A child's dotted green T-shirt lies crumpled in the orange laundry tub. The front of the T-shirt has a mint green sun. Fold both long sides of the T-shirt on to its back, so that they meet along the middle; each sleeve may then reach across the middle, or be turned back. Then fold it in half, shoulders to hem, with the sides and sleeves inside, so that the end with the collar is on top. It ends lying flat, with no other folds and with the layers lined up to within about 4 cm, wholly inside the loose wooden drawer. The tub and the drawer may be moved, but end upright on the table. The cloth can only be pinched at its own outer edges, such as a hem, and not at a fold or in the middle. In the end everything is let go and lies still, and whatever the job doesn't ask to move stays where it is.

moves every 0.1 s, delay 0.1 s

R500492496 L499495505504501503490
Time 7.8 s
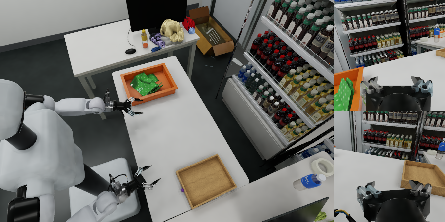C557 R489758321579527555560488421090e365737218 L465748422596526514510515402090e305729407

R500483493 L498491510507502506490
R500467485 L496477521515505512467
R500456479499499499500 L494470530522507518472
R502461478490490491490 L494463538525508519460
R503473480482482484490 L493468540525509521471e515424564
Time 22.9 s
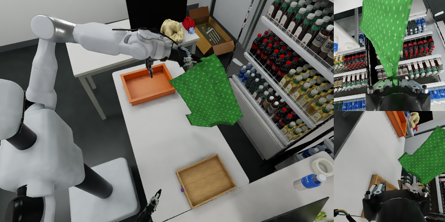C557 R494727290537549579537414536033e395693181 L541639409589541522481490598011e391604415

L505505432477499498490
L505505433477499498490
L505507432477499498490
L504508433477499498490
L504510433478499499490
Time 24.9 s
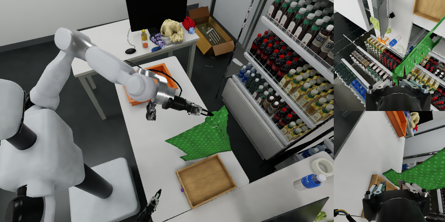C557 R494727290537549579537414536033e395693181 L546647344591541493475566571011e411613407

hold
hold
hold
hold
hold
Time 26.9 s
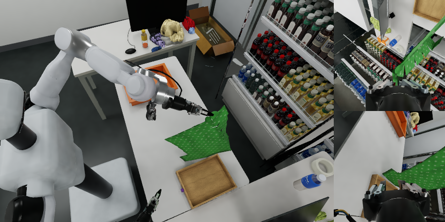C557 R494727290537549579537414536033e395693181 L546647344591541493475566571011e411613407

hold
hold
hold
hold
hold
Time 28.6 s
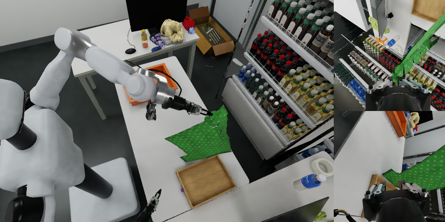C557 R494727290537549579537414536033e395693181 L545648346590543496473564571011e410613407

L483521518509493508490
L479525520510493509490
L478525522509494509490e497498501
L477525524507496506490e494502512
L475526524504497504490
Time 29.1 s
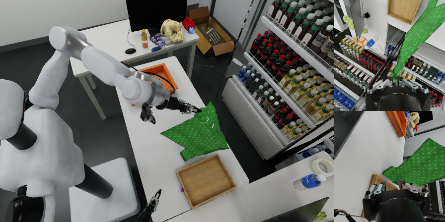C557 R494727290537549579537414536033e395693181 L536657357583554513456549575011e408610406

L473529526504497504490
L472528527505498504490
L472528528505498505490
L472529528504497504490
L471531529503497503490
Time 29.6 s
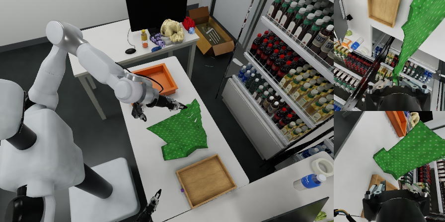C557 R494727290537549579537414536033e395693181 L523670370578559521449542575011e401611415

L470535529503498503490
L470537530502498503490
L469540529501498502490
L469541530501498502490
L468542529501498503490
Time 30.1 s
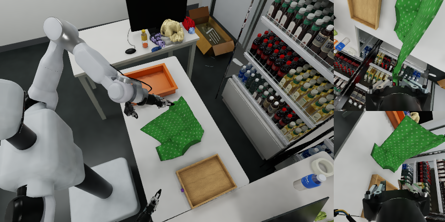C557 R494727290537549579537414536033e395693181 L509687386576560526444539573011e392615426

L469542529501498502490
L469543528501499502490
L468546528501498504490
L470546527501497504490
L472547525500496504490
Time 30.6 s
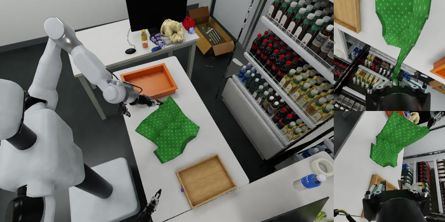C557 R494727290537549579537414536033e395693181 L495706401573561530440536571011e384621436

L472549524500495505490
L473549524500495505490
L473549523500495505490e499524514
L472549524500495505490e498527515
L472550523500495505490
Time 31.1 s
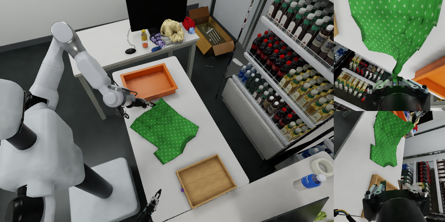C557 R494727290537549579537414536033e395693181 L483729414567565536432533566011e383631443

L474549522500495505490
L474548521500495506490
L477546520497494508490e496529513
L480545519495493509490e494532513
L484542517495492509490
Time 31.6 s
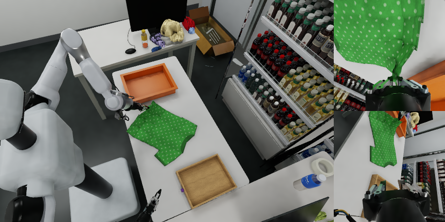C557 R494727290537549579537414536033e395693181 L471753425555573540423527558011e383643448

L484541516495492509490
L487535514495493508490
L488531513496494507490
L494520508498496504490e498517504
L495513505499498503490e496515504
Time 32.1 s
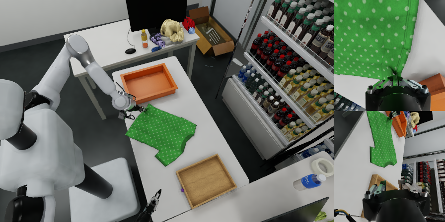C557 R494727290537549579537414536033e395693181 L464771432540583540413520545011e383652450

L498506501
L499502501
hold
hold
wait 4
R499505508496500501500 L500500499500500500514
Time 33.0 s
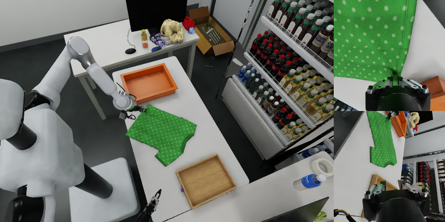C557 R494727290537549579537414536033e397692181 L463773433538584540412519544011e382655451

R498510516493500501500 L500500499500500500506
R495520535486500501500 L500500499500500500519
R494529548480500502500 L500500500500500500514
R487532558477497503500 L499492498500500500510e491504503
R487536557475497504500 L498484497e487501504
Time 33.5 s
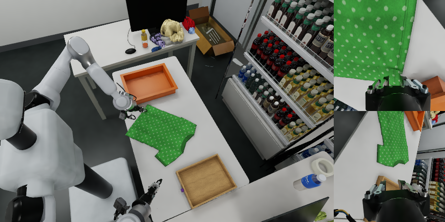C557 R494736306538567564541426553033e421674186 L463773433537584540412518544030e382655451

R488540556473497504500 L502475493500506503500
R490540557474498504500 L507467493501513505500
R492537559476498504500 L521471496502522508500
R494536559476498504500 L528481498504528512500
R497534559477499503500 L540490502505530510500
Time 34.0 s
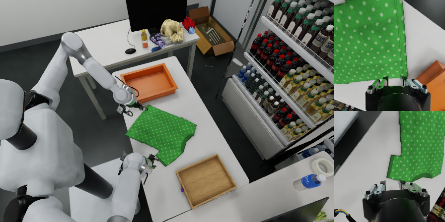C557 R488756334530592527544462581033e468639238 L467761429536588531425507566032e380650451

R498533559477499503500 L546497501504531508500
R499529552481500503500e496515607 L546501502505530508500
R501524546485500502500 L547503502505530508500
R504517528489500501500 L547505501504531509500
R503511519493501500500 L547505502504530509500
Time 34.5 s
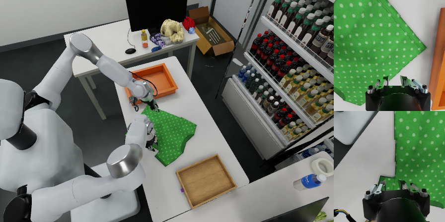C557 R485770359524597493543496590033e472644290 L490761426535592515478493597032e396645442

R503505507497501500500e505524503 L547511502504530506500e545500467
R498503505 L546516502503530504500e546503463
L534521507504526504500
L529521508504521503500
Re505512494 L520515506503514502500e524510476
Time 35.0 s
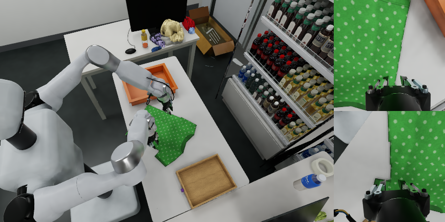C557 R486772362524596489544499590033e472651295 L512768424530595501534488593032e416647428

Re506515492 L513509505502508501500e517504481
R497501501 L506503507501504500500
L501501505
L499500503
L499500502
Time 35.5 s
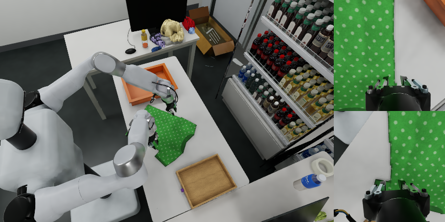C557 R486772362524596489544500590033e473654294 L517772424529596499545488589032e423650421

L499500502
L499500502
hold
hold
hold
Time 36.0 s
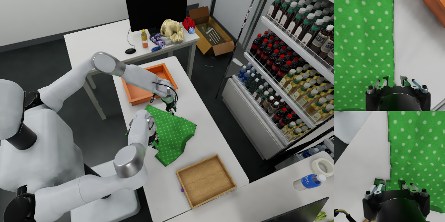C557 R486772362524596489544500590033e473654293 L516772425529596499544487589032e423650421

hold
R498503501500501501500 L501502500
R496505502 L503504499
R495505503501502502500 L503505498501499500500
R494505503502502502500e504514494 L503505496
R496505503502501502500e504516493 L503505496
R493506503501501503500 L504505496
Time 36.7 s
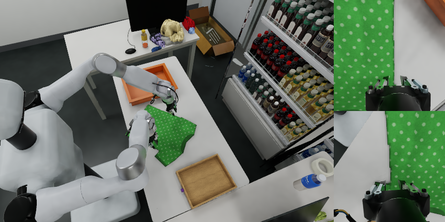C557 R484774363522597489546499589033e474658292 L517774425529596500544487589032e424651421

R494505504501501502500 L505504496e506501492
R496505503501502502500 L505504495e506501491
R497506502 L502505499501499500500
R499507502e502513497 L502507500
R499507502e502514497 L501508498
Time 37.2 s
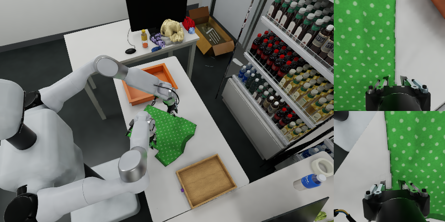C557 R482777364519598490548500588033e475662292 L519776424530595501543486589032e426652418

R497507501 L501507498
R500506501 L502507499
R501506501 L502507498
R500500500 L500500500
R500500500 L500500500
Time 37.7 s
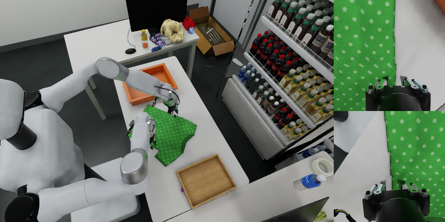C557 R481779364518598490548500588032e475666291 L520778424530595501542486589032e427654418

hold
hold
R500498500 L500500499
R500496500
R500496500500500500468 L500500499500500499468
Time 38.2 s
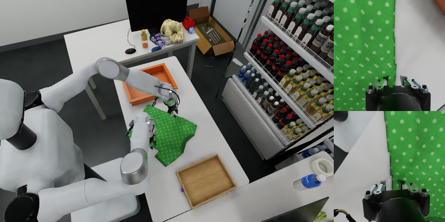C557 R481779364518598490548500588032e475665291 L519778424530595500542486590032e427654418

R501497500500500500468 L500500500500500499468
R501498500500500500480 L499500499500500500481
R500499501500500500489 L501498500500500500489
R500499501500500500489 L501498500500500500489
R500499500500500500489 L502498500500500499489
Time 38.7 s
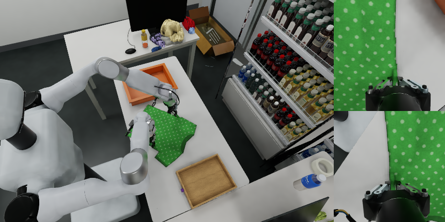C557 R481779364518598490548500588011e475665291 L519778424530596501543486589012e426654418

hold
hold
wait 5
R504499498500497500490 L497500500500497500490
R509498495500494500490 L494499500500494500490
R519497489500489500490 L488498499500489501490
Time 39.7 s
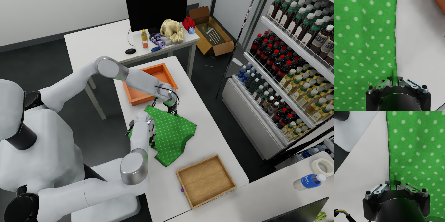C557 R482778364518598491545500589012e475664290 L519777424531595502539486591012e426654419

R525497486500484500490 L484496498500484501490
R528496483500483499490 L481496496500483500490
R527496483500483499490e505499475 L480497495500483500490e494485502
R527496484500482499490e505501475 L479498494499483501490e497485498
R524498486500483501490 L479498496500483501490
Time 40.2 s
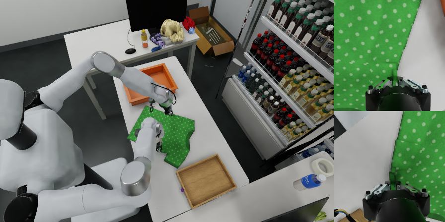C557 R494776356521598497516500599012e477661281 L511775424529595511509486599012e422649422

R524499489500482500490 L478499494500483501490
R529498490501483499490 L478500491500483501490
R528499491500483500490 L479500488500483500490
R528500492500483499490 L478500487500483500490
R526500493500484499490e501504490 L479501488500485501490
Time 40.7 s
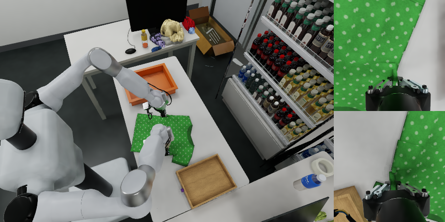C557 R507776352520598504481500598012e478660273 L500774421523595521475485596012e420645423

R524500492500485500490e501505491 L481501488500486500490
R516501496501491500490 L487500492500490500490
R511502497500495500490 L491500494499495501490
R505502498500497500490 L499492495
R503502499 L502485493
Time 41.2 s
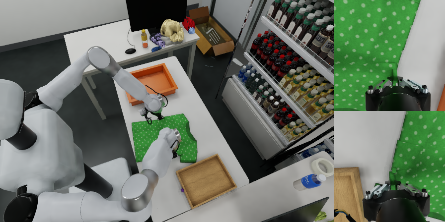C557 R515775350519598508462500593012e479660270 L493774417518595524457485589012e420643422

L507470485
L510459478
L515455471
L516457468499501498490
L518471463497501498490e504495492
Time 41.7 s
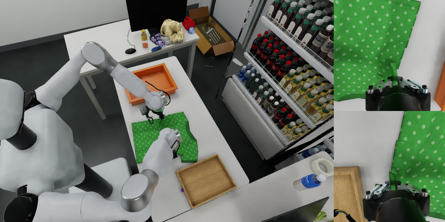C557 R516775350519598508462500593012e479660270 L497757407518595524457486589012e419635419

L519483461497501498490e509504491
L518507460496500498490
Re501506497 L518521462496500498490
Re501506497 L511533474
L508536483e516533495
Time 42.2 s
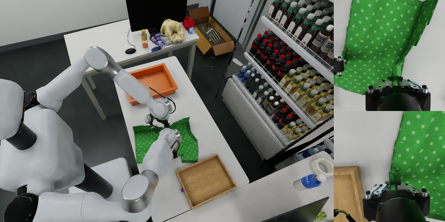C557 R516776350519598508462500593012e479661270 L505756389521596518457493590012e424638413

L504528492e510530502
L502519492
L503507497500500500514
L499506498500500501505
L497505498
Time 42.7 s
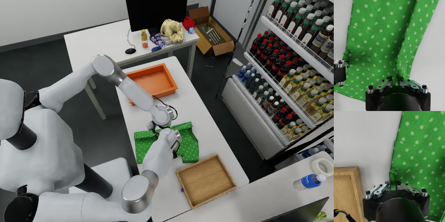C557 R516776350519598508462499593012e479662269 L508765385522596518457493590016e429647412

L500502500
hold
hold
hold
L499501501500500500515
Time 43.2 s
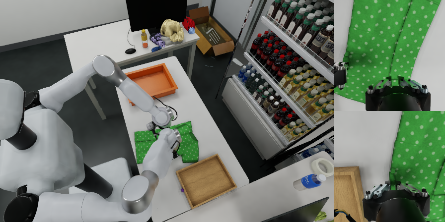C557 R516776350519598508462500593012e479662269 L507766385521596518457493590017e429648412

L499501501500500500516
L500500500500500500510
hold
hold
hold
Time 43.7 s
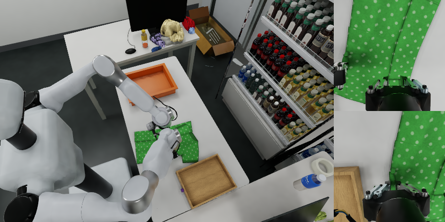C557 R516776350519598508462500593012e479661270 L507766385521596518457493590031e428648412

hold
R498492503 L499493502
R497485506499500500490 L498486504
R495468515498500499490 L499480516496495498500e484498525
R493456521498500498490 L499479524491490497500e476501536
R490451530498499498490 L501487534484483495500
R488454532498499498490 L503494537480479494500
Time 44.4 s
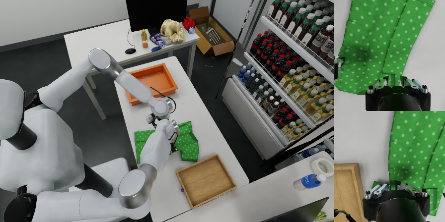C557 R513763355520598504463504593012e478656274 L506759393522597511447502585031e421647422

R486467538499499498490 L503498545480476494500
R486479541499500499490 L504499544480476494500
R484502541 L504498544480477493500
R485518539e494525534 L505498545480477493500
R488532525e497533525 L503499539483480495500
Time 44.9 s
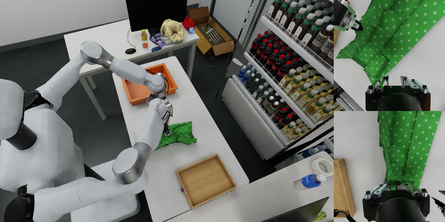C557 R505753374522598502462507592012e474652290 L507759414534593487421536549031e404655440

R491536518 L503499534486483496500
R495528510 L503497521491488497500
R496518506 L502498515495493498500
R500508503500500500514e501516500 L509500500495496498500
R499503502500500500505e501512499 L514504494495496499500
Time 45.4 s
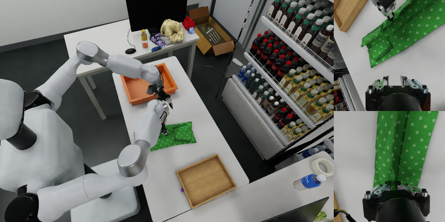C557 R502766381522598502462507592012e473664297 L508759426543587478415548522031e396661446

R498500502501500500518 L528510481493494500500
R499500501500500500514 L540513473491492499500
R501493498500500500510 L545517469490491499500
R501486497 L545518471489491500500e539522470
R510480497504506500500 L541515475491492500500e535520470
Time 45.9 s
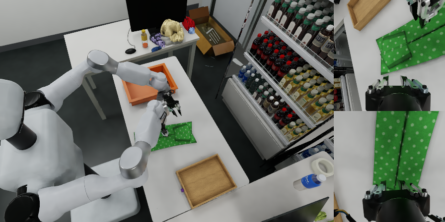C557 R502765380522598502462507592031e473666296 L525765413547583470413550503031e408669439

R516479498507512500500 L534513483494493500500
R526487500512519501500 L523509490495494500500
R530496506515524502500 L515504493497496500500
R532502505516526504500 L508501499
R530503506516526506500 L504499499
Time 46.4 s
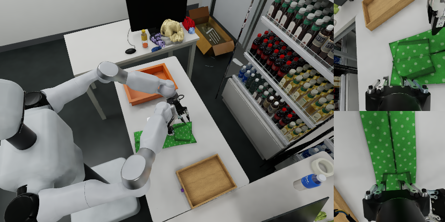C557 R513759381522597513492488599031e476666288 L538770405550580467414549490031e419677429

R532502505516526506500
R533501506516526506500 Le503493497
R532503505516526506500 Le504492497
R533504505516526506500 L500500503
R531512505516525508500
